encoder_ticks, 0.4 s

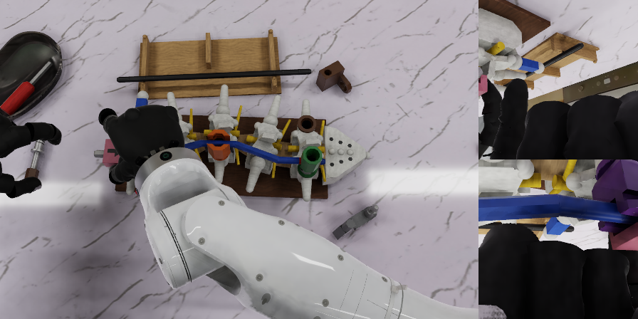R joints -70 -84 25 -91 -62 38 17, 389 177 103, 1 65 -76, -100 4 1, 33, tips -20 -118 210, -10 -159 202, -24 -125 103, -9 -127 94, 10 -120 89. L joints 117 -26 -89 -100 53 -26 18, 373 286 124, -5 -52 -86, 92 -36 17, 47, tips -18 128 202, -8 182 195, -15 136 94, 0 135 82, 16 127 79. Camera 151 -2 700, 35 2 -93, 0 -100 -2
1249,1092,2332,1018,1343,2483,2244,33,-20,-118,210,-10,-159,202,-24,-125,103,-9,-127,94,10,-120,89,3382,1748,1036,908,2654,1753,2251,47,-18,128,202,-8,182,195,-15,136,94,0,135,82,16,127,79

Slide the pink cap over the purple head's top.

1242,1115,2338,997,1347,2478,2245,19,-21,-118,210,-10,-159,203,-24,-125,103,-9,-127,94,10,-120,89,3382,1748,1036,908,2654,1753,2251,50,-17,129,201,-8,182,195,-15,136,94,0,136,82,16,127,79
